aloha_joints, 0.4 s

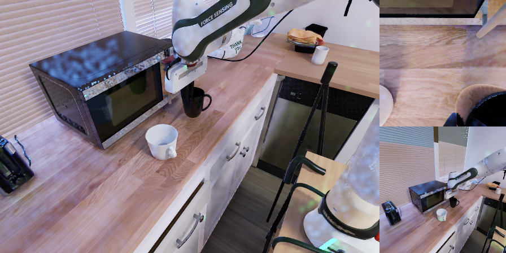R joints -14 5 6 -120 0 126 39, 557 -80 111, -1 3 -100, -1 -100 -3, 6. Camera 182 472 569, 42 -63 -65, -83 -55 0
[-0.243, 0.089, 0.106, -2.100, -0.008, 2.196, 0.673, 0.07]

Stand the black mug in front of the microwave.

[-0.236, 0.093, 0.107, -2.196, -0.046, 2.313, 0.698, 0.00]
